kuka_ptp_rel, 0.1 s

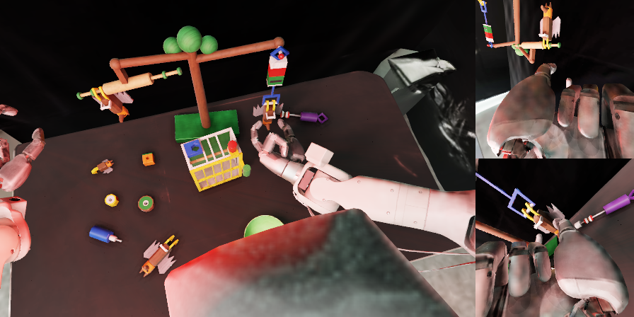R joints 53 -50 8 97 122 19 -12, 512 -143 142, 98 -17 8, -17 -99 -4, 42, tips -47 -71 200, -43 -119 199, -23 -78 100, -3 -80 92, 15 -86 82. L joints 62 -80 19 97 -70 -40 5, 543 345 322, 74 -55 -38, 66 54 51, 42, tips -46 77 196, -45 127 197, -19 78 98, 0 79 93, 19 85 82. Camera 190 34 806, 35 -10 -93, -27 -96 0

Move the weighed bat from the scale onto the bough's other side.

R: PTP_REL {A1 0.59, A2 0.50, A3 0.24, A4 -1.41, A5 0.40, A6 -1.08, A7 -0.26}
R: GRIP(43.7)
L: GRIP(43.6)
